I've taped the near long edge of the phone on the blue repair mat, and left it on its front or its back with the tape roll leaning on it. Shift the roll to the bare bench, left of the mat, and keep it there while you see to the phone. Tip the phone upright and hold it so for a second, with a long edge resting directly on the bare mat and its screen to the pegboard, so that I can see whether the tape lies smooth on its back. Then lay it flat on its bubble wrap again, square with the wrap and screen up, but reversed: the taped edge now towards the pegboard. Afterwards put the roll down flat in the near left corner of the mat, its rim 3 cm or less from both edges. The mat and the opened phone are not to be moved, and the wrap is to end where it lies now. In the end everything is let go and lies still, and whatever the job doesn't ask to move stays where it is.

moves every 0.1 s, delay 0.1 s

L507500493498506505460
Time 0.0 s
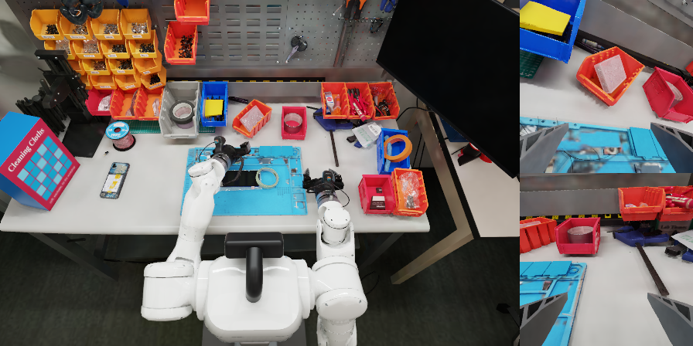C558 R559759412500535594600502500080e558766272 L482752438532546583590458489079e437762317

L514501485497513510460
L516497484498515511469e449478521
L512498485498515513488e446470524
L511498485498515514500
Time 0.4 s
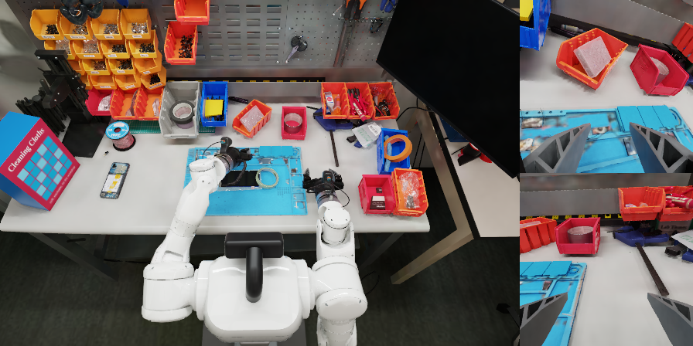C558 R559759412500535594600502500080e558766272 L489753432540555573591468474036e426757322

L512498486498514513500
L513499486498514512500
L512499485498515513500e467450527
L512499485498515513500e471445527
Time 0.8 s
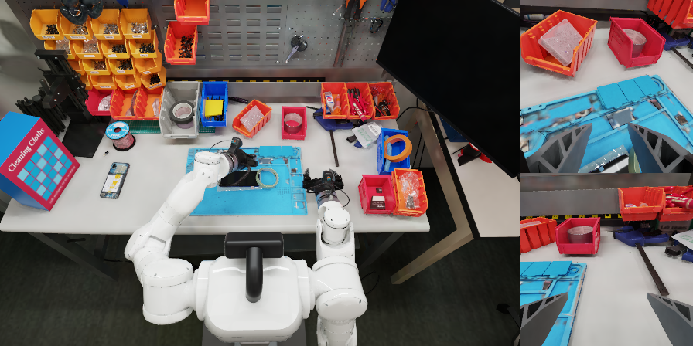C558 R559759412500535594600502500080e558766272 L496753423546566559586482452034e411740333

L510498488498514513500
L512499487498515513500
L513500486498515513500e492439523
L511501487498514513500
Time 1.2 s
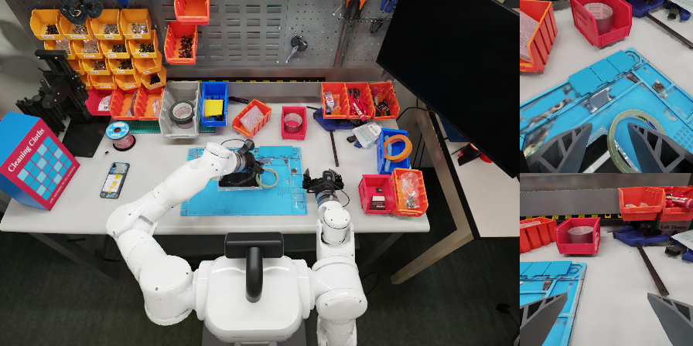C558 R559759412500535594600502500080e558766272 L503755415546577545575493434034e405718343

L510501489498514513500
L513503487498515512500e512438517
L513503487498515513500
L510503490499513512500
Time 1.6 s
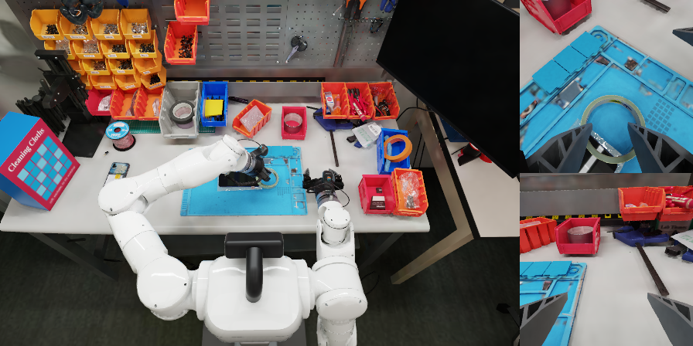C558 R559759412500535594600502500080e558766272 L508757409542585532562499421034e408699349

L509503492500511510500
L506504493499509508500e520465505
L503501497500505505500e514473502
L501500501501504505500
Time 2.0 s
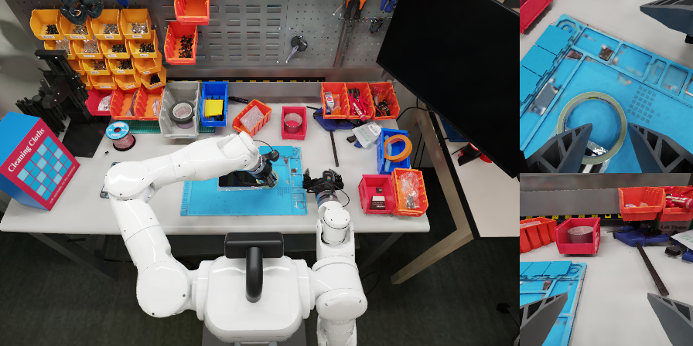C558 R559759412500535594600502500080e558766272 L512759404535590524548505413034e416683353

L504501497499505504500
L505502495499505504500e514482501
L504502496500504504500e514478500
L503501498500504504500
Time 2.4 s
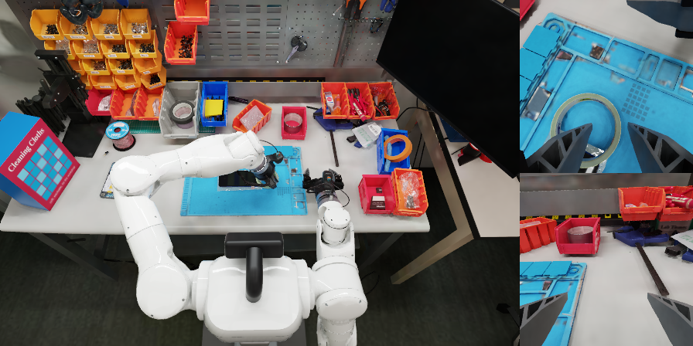C558 R559759412500535594600502500080e558766272 L514759402532593521542506409034e421677353

L504502497499504504500
L502502498500503503500e513483498
Le508484497
L497499502
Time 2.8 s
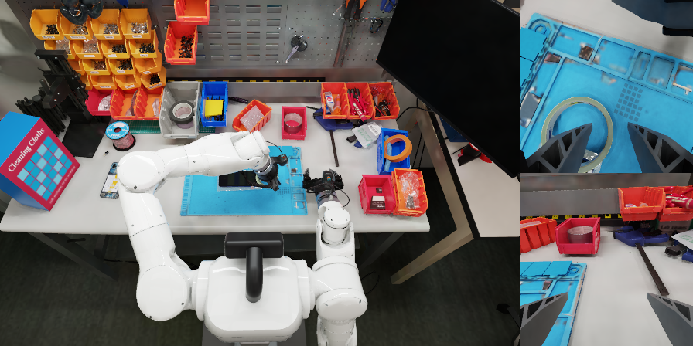C558 R559759412500535594600502500080e558766272 L515760401529594519538507408034e425673353

hold
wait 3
L500508499
L499514499
L498516497
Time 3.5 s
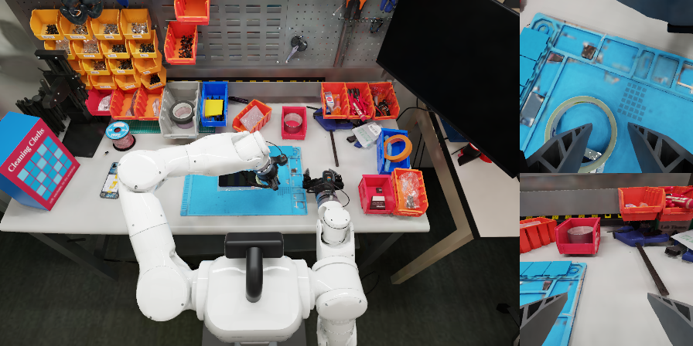C558 R559759412500535594600502500080e558766272 L516762401529594519538507408034e426671353

L499510499e507487497
L499508499500500499500e509482495
L496506502
L496508500
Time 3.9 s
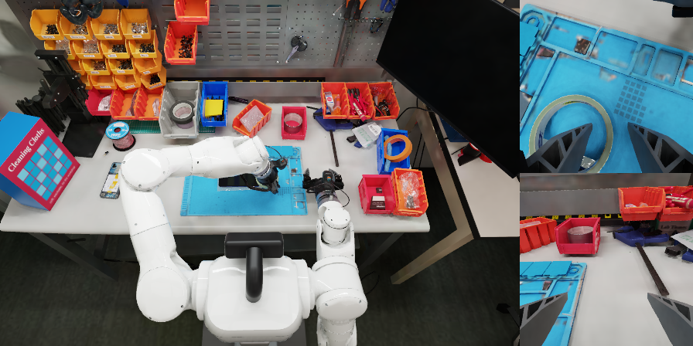C558 R559759412500535594600502500080e558766272 L516766401530593519538507408034e428669352

L499508499
L499509499e509490498
L499508499e510488497
L497504500
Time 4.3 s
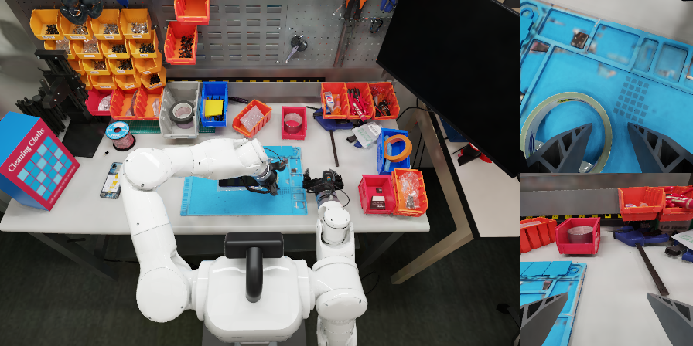C558 R559759412500535594600502500080e558766272 L515769400531593519538506408034e429668352

L499502500
hold
hold
hold
R497498500496494496500 L500500500499500500466
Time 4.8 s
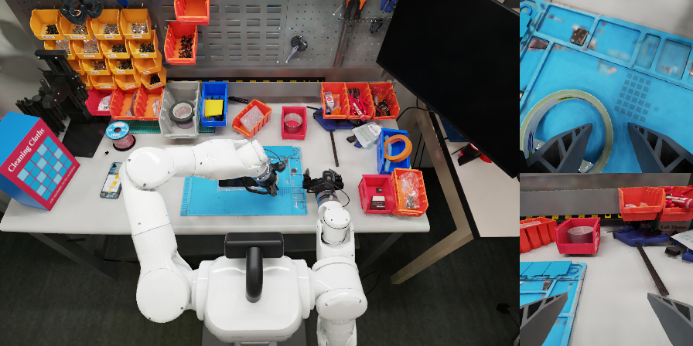C558 R559759412500535594600502500080e562765274 L515770400530593519537507408034e430666352

R494497500492489492500 L500500500499500500466
R497491501492487490500 L499500501500500500481
R496491501492487490500 L499500500500500500494e505492497
R499495501492487488500 L493489498500500500494e498484491
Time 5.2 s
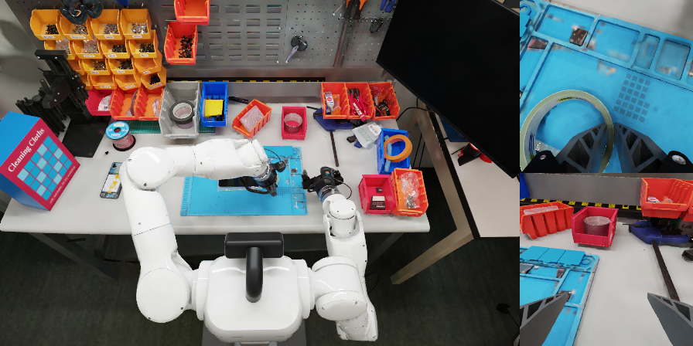C558 R556757412487547587598493518080e581757281 L515770400531593519538506408007e429665351

R496497500491486488500 L487477496500500500494
R497496501492488490500e552444526 L478478497
R497495502493489491500 L469486496500500497494
R498497501495492493500 L472493496
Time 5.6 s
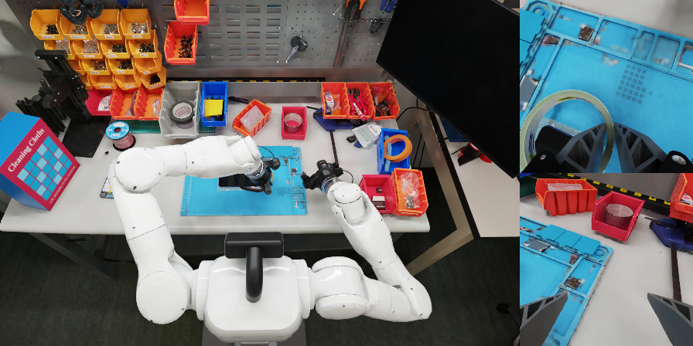C558 R553756411479558579592484536080e605739290 L508764399531593518537506407007e425661347

R495498501496493494500 L472495496e477493484
R490500500494492494500e517461521 L469496495500500498494e474494481
R489498500494492493500e515457524 L464497496501499497494
R496498502497495495500 L478498497
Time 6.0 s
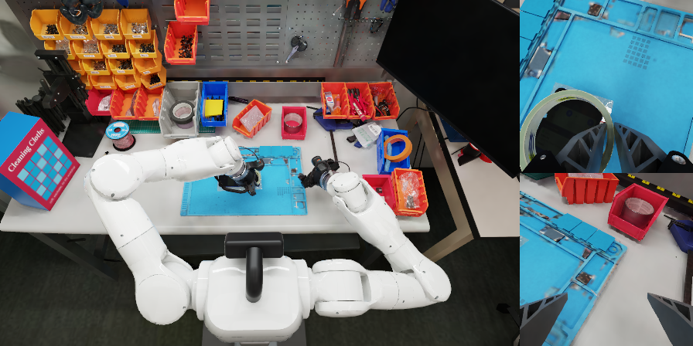C558 R549755411476566571585480548080e612725298 L495762397533593518537505407007e414659341

R492499502497495496500 L479499496
R485500500495493494500 L472498495500501498494
R482498500495491493500e502463528 L464498495499500497494
R491498502497495495500 L478497497
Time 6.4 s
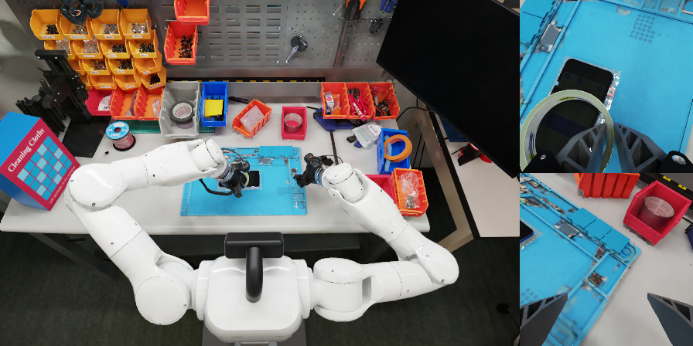C558 R543755410474573563577477559080e614712307 L482762395535592518537504407007e403661333

R489498502497495495500 L479497498500499498494
R481500500495492494500 L472498495501500497494
R477499500494491493500 L465498495500499497494
R488498502497495495500 L479497496
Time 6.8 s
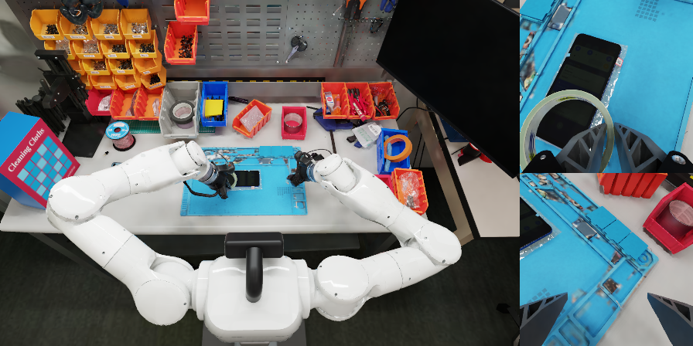C558 R536755410473578556570476567080e613703315 L472762394537591519537504407007e396663327

R489498502497495495500 L480497498500500498494
R481501500495493495500 L472498495500501497494
R477499501495491494500 L465498496500499497494e477518473
R488499502497495496500e487473516 L479497498e485513482
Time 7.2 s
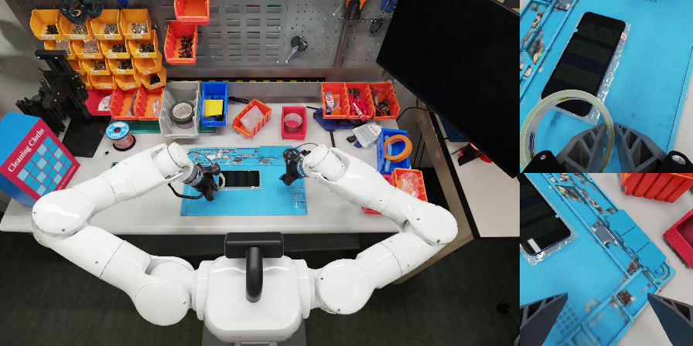C558 R527755410473584547560476577080e607691326 L459762392539590518537503407007e388667318

R488499503497496495500e485476516 L480496498500499497494
R482500501495493494500 L471497496
R477499500494491494500 L464497498500499497494
R489499502497495496500e481476513 L479496499
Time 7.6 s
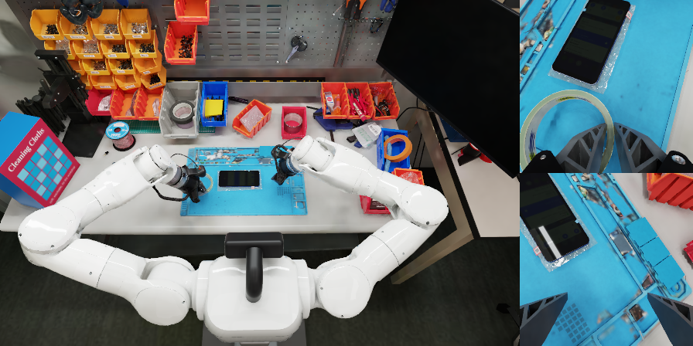C558 R519755409475589538550478584080e599681334 L448762390541589518537501407007e382672310

R488499503497495495500 L479497499
R482500501495493494500 L471497496501500497494
R477499502495492493500 L465497497501499496494e487528476
R488500502497496496500e475477510 L479496500
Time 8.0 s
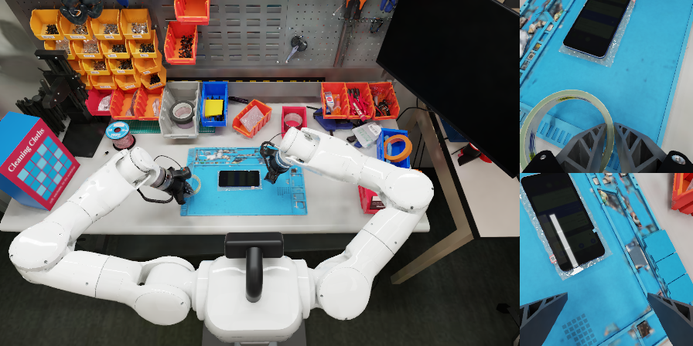C558 R512756409479593530540480590080e589673341 L436762388543588518538501407007e379679303

R486500502497495496500e471475508 L480497500
R484500503495493493500 L471500497500501498494
R477499502495492493500 L468500498500500497494
R476501503495491493500 L469507499e495529488
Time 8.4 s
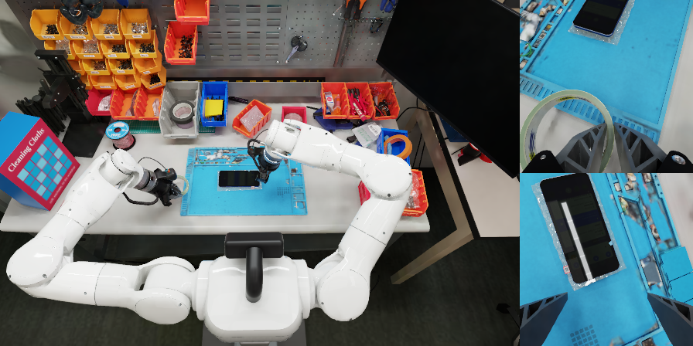C558 R505756409483596522531484594080e576665345 L427762387545588518537500407007e376686298

R473503502493490493500e443482510 L470513499e497528490
R481503504495493494500e452484505 L480513498
R486504507497494493500 L488515499
R483507504496493494500 L492516499
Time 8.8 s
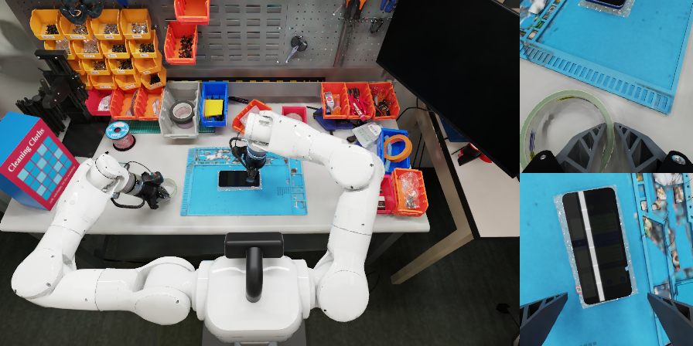C558 R495757409491599511516491598080e555661350 L416767387545587519538501407007e375694294

R481507502496493495500 L493517498
R491504503498496497500e474500500 L497509499
R493505502498497498500e478500499 L499503499
R495505502498497497500
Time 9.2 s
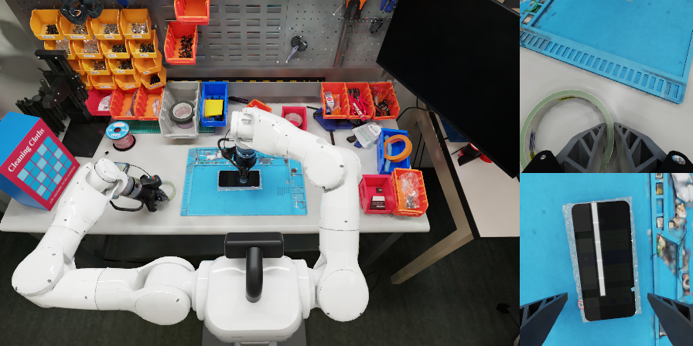C558 R489760409494600505508495600080e544662351 L415771387546587519538500407007e375694295

R493506502498497497500
R494506502498497498500
R494505502499498498500
R495504501499498498500
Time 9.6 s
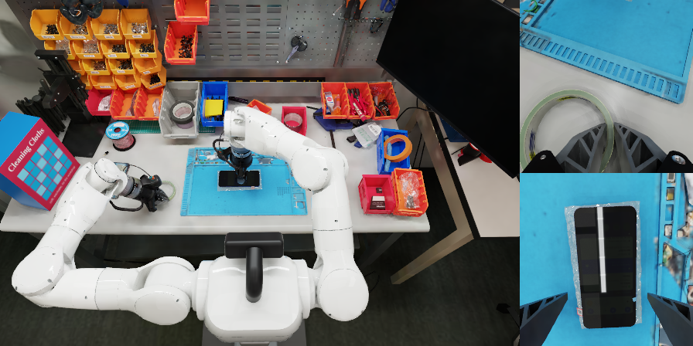C558 R486762409498600502503498600080e537664352 L415771387546587519538500407007e375694295

R495504500498497498500
R495505501499498498500
R497503502
hold
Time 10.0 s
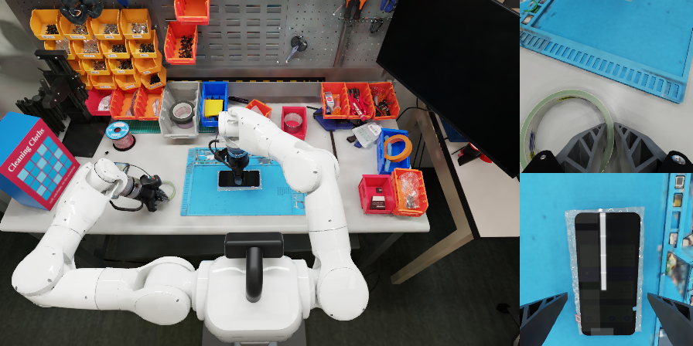C558 R484763409500600500500500600080e532666352 L415771387546587519538500407007e375694295

hold
hold
hold
R500503500 L500500499500500499528
R500506500499499501500 L500500499500500499528
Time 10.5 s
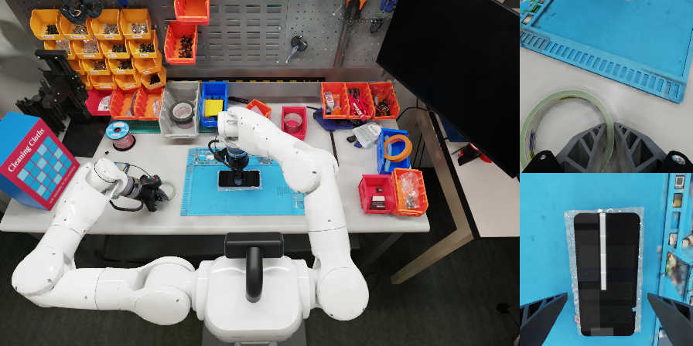C558 R484764409500600500500500600080e532667352 L415771387546587518538500407011e375694295

R499508500 L500499502501499500519
R500507500 L500498502
R500507501 L502495502
R500507500 L501493501
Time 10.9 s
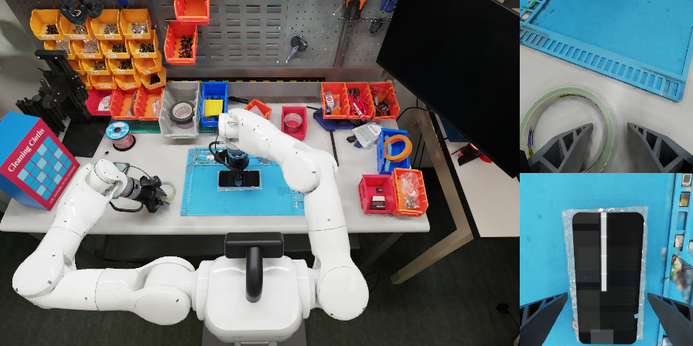C558 R484767409500600500499500600080e532669353 L414771387546587519538500408033e375695294

R499508500 L501493500
R499505500 L501496501
R500505499 L501495501
R500506500 L500493500
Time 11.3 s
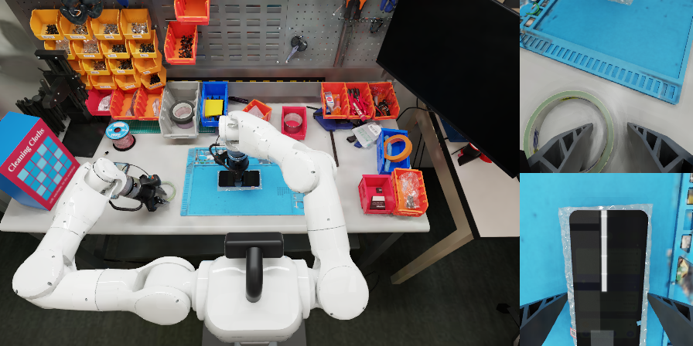C558 R484769409500600500499500600080e532670354 L415770387546587519538500408033e375696294

R500506499 L500493500
R500505499 L501493501
R500504500 L501492501
R500504500 L500493500
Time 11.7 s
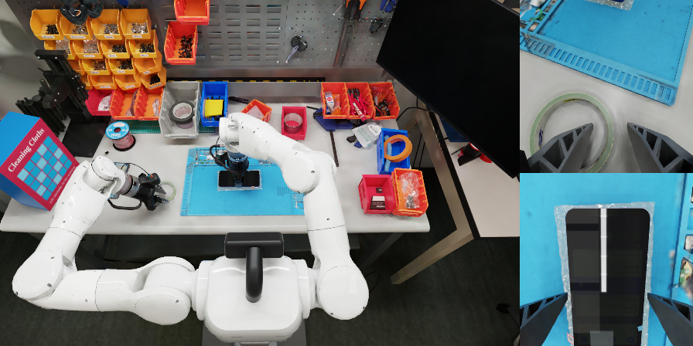C558 R484771409500600500499500600080e532671354 L415767387546587519538500408033e375696294

R500504500 L500496500
R500504500
R499505500
R500500500 L500500500
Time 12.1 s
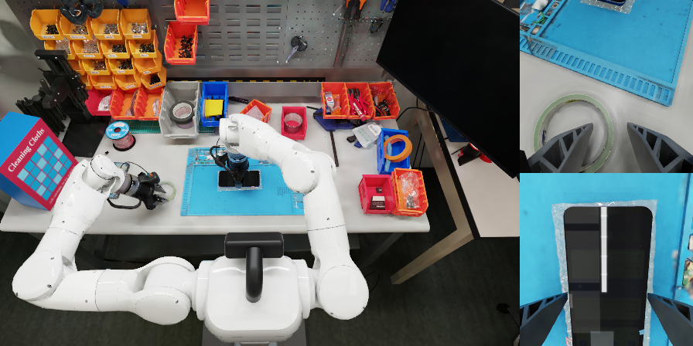C558 R484772409500600500500500600080e532671354 L415766387546587519538500408033e375696294

hold
hold
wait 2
R500499500500500500460 L512493501507504500509
R500499500500500500460 L524485503515507499509
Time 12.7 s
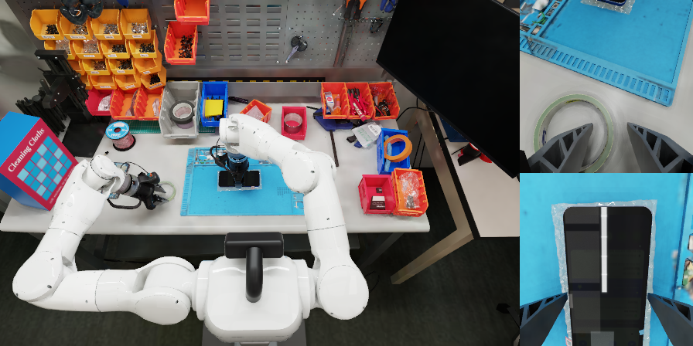C558 R484772409499600500500500600075e532671354 L415766387545587521536504407037e376701292

R500499500500500500460 L533479505519508497500
R500499500500500500460 L533479504519508497500
R501491500500501500460 L532482502518508498500e506522482
R503482499 L531484503517508498500e506515482
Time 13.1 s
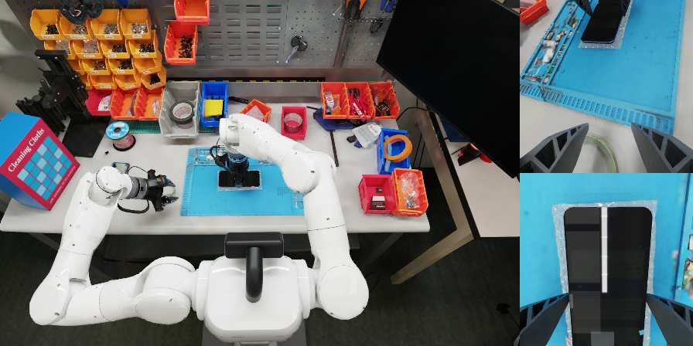C558 R484771409500600499500501600075e532671354 L427758389550579536527526407041e378715285

R507477498499503500490 L530490500516508499500
R510477496498505500490 L529492501517507499500
R515477495498506500490 L530494501517508498500
R518476494498507500490 L530495501517508498500e508511483
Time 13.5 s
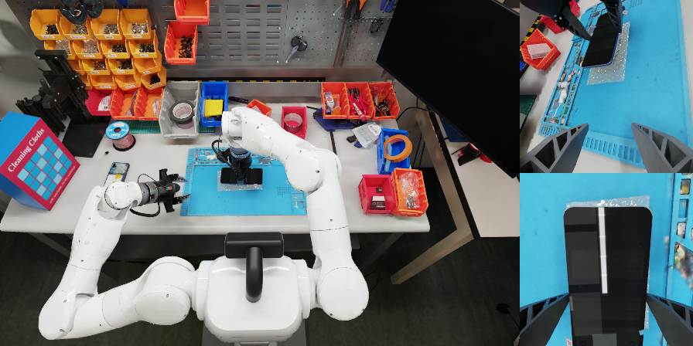C558 R488763407500600497504503600075e535666352 L439753390556567549517549414041e381723278

R519476493498508501490 L531497501517508499500e506507484
R519477493497508501490 L530499499516508499500
R519477492497507500490 L531499499516508498500
R519477493498507500490 L530499500516508498500
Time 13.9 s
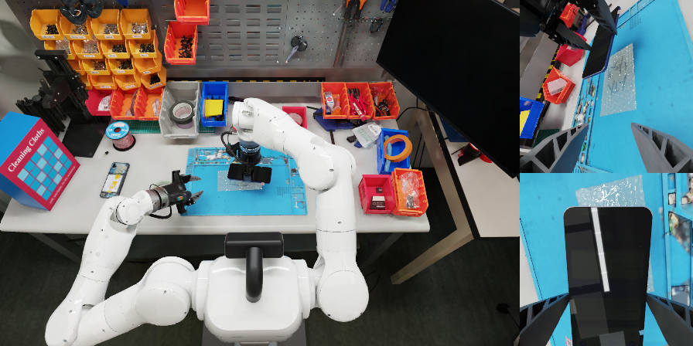C558 R496754404499600493515507599075e541660350 L451750392563552558508570429041e384727273

R511485496499505500490 L531499500516508498500e502501494
R503494499e494492494 L531498500516508498500e500498498
Re490494495 L531501498515509499500
R502499502 L531500499516508499500
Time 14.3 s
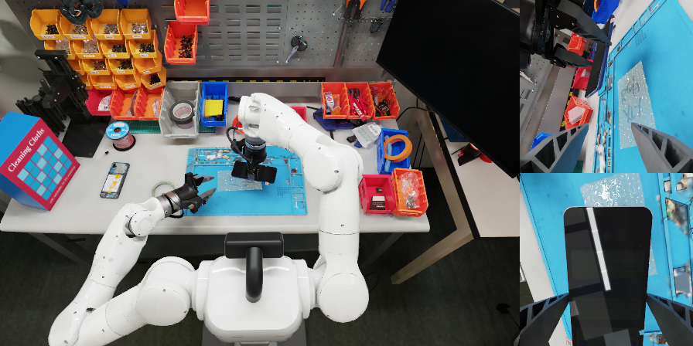C558 R499749402498600491520509598075e543655347 L465748392572533561501587451041e386730272

R501499502 L529498502516507499500
L530497503515508498500e500507514
L529498507514507498500e500508520
Re492496496 L528502509512506499500
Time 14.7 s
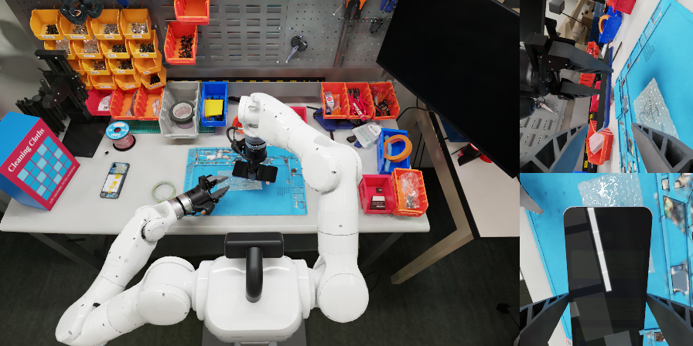C558 R499749403499600492520508598075e541655347 L475747394578519560499596471041e387734275

Re490496496 L526501511509505499500
R503499502 L522500513507503499500
L518499512506503499500
L510499506503502499500
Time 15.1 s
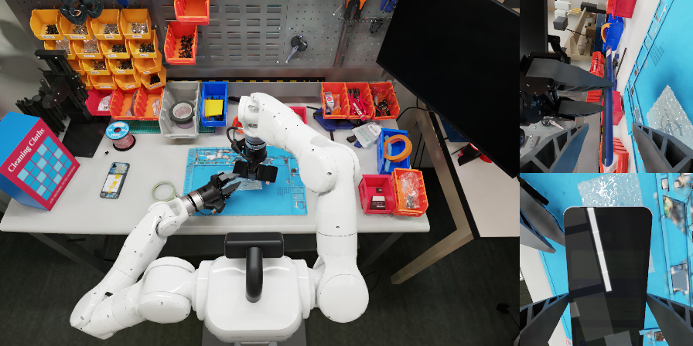C558 R499749403499600492521508598075e540654346 L486747398582511556497599485041e391741283

L507500506502501499500
L509501506502501499500
Re492497497 L509501505502501499500
Re491497497 L507500504
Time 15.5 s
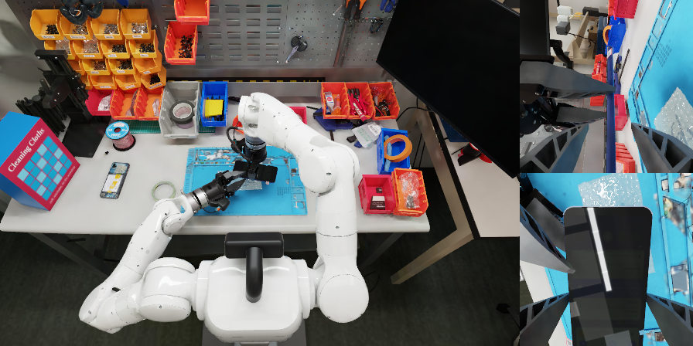C558 R499749402498600492521509597075e539654345 L489747400582509556498599488041e393744287

R502500501 L507501504502501500500
R500500501 L506502504
L506502504501501499500
L506501504
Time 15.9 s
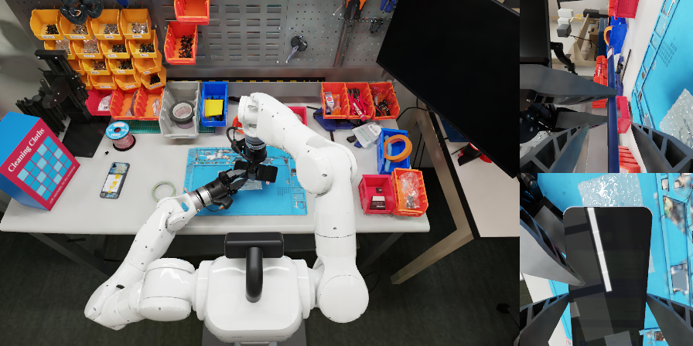C558 R499749403499600492521508598075e538653345 L491747402583507555498600490041e395746289

L503501502
hold
L500503500
L500503500
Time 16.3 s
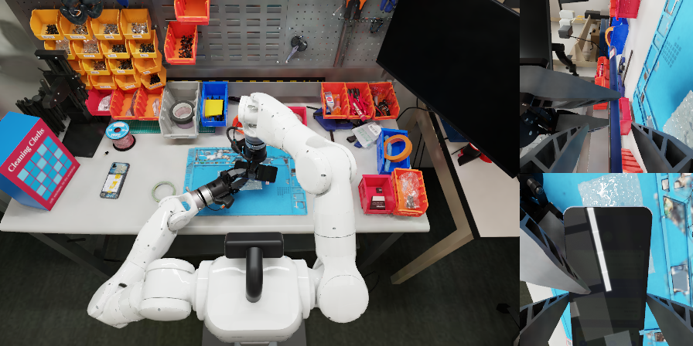C558 R499749403498600492521508598075e538653345 L493747403583506555498600491041e396747290

L500502500
hold
hold
L500502500501500500460
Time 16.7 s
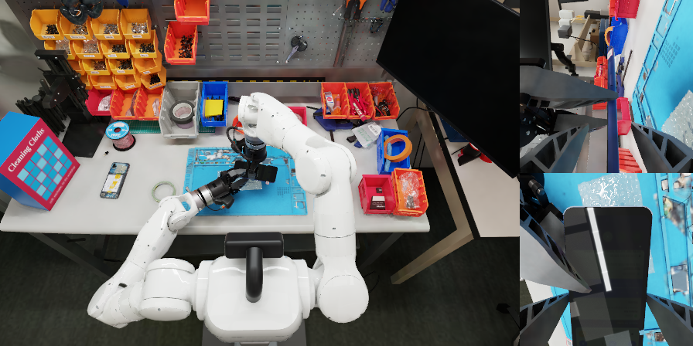C558 R499749403498600492521508598075e537653345 L493747403583507555498600491041e396747290

L500503500501500500460
L500503499500500500474
L500502500500500500492
L500502500500500501492
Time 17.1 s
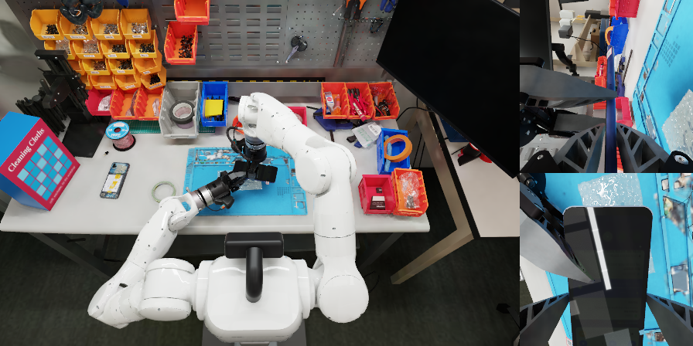C558 R499749403499600492521508598075e537653345 L493747403583506555498600492009e396747290

L500502500500500501492
L500502500
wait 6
R500500500500500500514
R500500500500500500506
R500500500500500500505
L500493500
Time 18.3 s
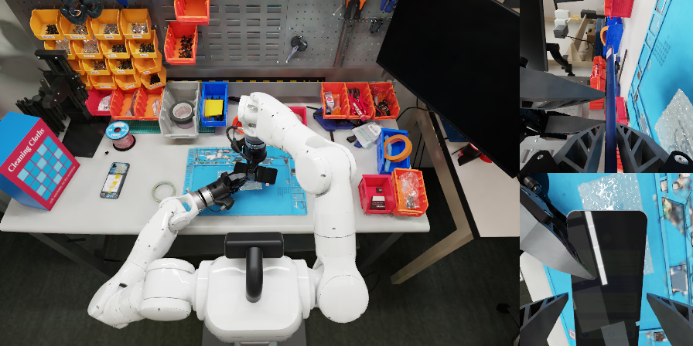C558 R499749403498600492520508598079e537653345 L492750403583508555496599491009e396747290

L500493500
L500495500
R502491500 L500496500
R504480501 L500498500
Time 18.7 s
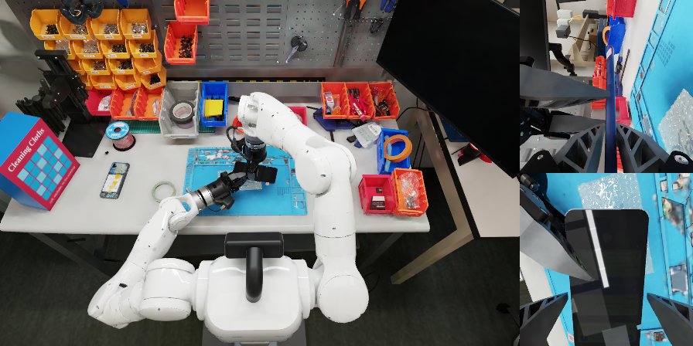C558 R499748403498600491520509597079e538653344 L492749403583507555497600491009e396747290

R512478506 L497500498492499500492
R518483507 L494502496484499501492
R527490507 L493501494482499503492
R532494507 L492500494483498503492
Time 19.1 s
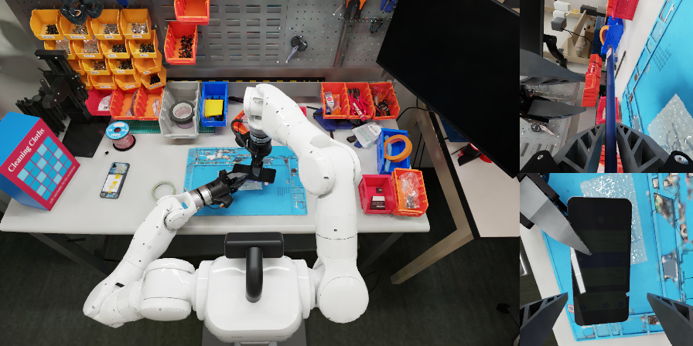C558 R506741405498600492520508598079e541650343 L490750401582519554497596471009e393744291

R535496505 L492499494483498503492
R534496505 L492501495483498503492
R520498503 L492500496484498502492
R506500500 L492500495483499502492
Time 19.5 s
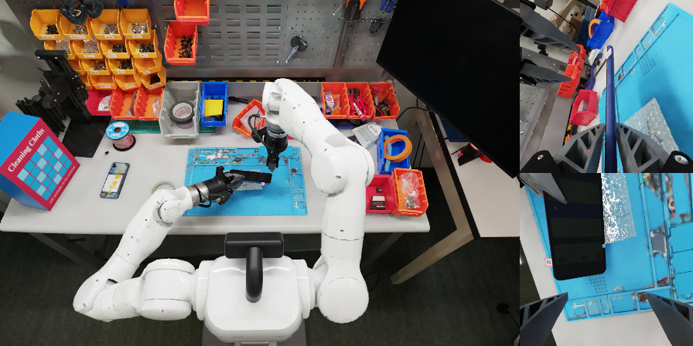C558 R518739407498600492521508597079e546649342 L487751399580535549496584447009e389738294

L492500496483499503492
L491499498483498503492
L491500497482498502492
L491500497483498502492
